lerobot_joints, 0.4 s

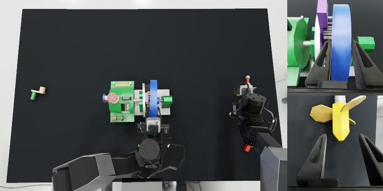R joints -6 90 -54 -9 -23 -18, 411 -432 69, 51 -47 -72, -4 -85 52, 44. L joints -69 116 -67 -59 67 7, 367 -31 164, 92 -3 -39, -2 -100 3, 26. Camera 325 3 853, 14 0 -99, 0 -100 0
{"right_j1.pos": -5.7, "right_j2.pos": 90.1, "right_j3.pos": -53.6, "right_j4.pos": -8.9, "right_j5.pos": -23.3, "right_j6.pos": -18.1, "right_grip.pos": 47, "left_j1.pos": -69.4, "left_j2.pos": 115.6, "left_j3.pos": -67.4, "left_j4.pos": -58.7, "left_j5.pos": 66.8, "left_j6.pos": 7.5, "left_grip.pos": 28}

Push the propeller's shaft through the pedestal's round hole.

{"right_j1.pos": -5.7, "right_j2.pos": 90.1, "right_j3.pos": -53.6, "right_j4.pos": -8.9, "right_j5.pos": -23.3, "right_j6.pos": -18.1, "right_grip.pos": 47, "left_j1.pos": -69.2, "left_j2.pos": 115.6, "left_j3.pos": -67.6, "left_j4.pos": -58.8, "left_j5.pos": 68.1, "left_j6.pos": 7.8, "left_grip.pos": 0}
